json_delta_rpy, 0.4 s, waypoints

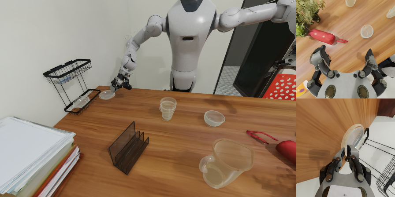R 359 -497 96, 58 -39 -71, 57 -43 70, 7. L 435 413 302, 52 -33 -79, -54 -84 0, 113. Camera 1023 -32 565, -78 -22 -58, -25 97 -4

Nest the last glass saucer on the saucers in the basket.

{"right": {"position": {"x": 60.7, "y": -134.6, "z": 0.8}, "rotation": {"roll": 0.9, "pitch": 1.1, "yaw": -11.9}, "grip": 0.00}, "left": {"position": {"x": 0.1, "y": 0.1, "z": -0.2}}}
